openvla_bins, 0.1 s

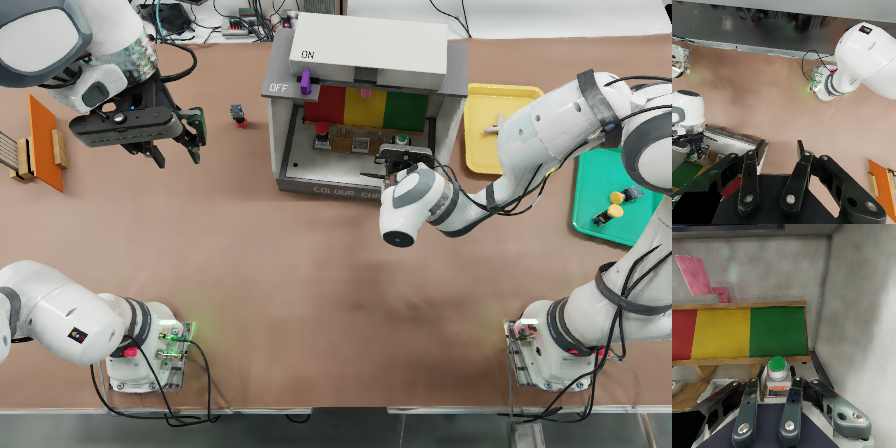R 181 -225 1036, 13 -74 66, 99 12 -6, 37. L -268 -111 631, 3 51 86, -99 14 -5, 52. Camera 1042, -1 -35 -94

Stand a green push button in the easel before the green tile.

128 128 128 128 128 128 1 128 128 128 128 128 128 157
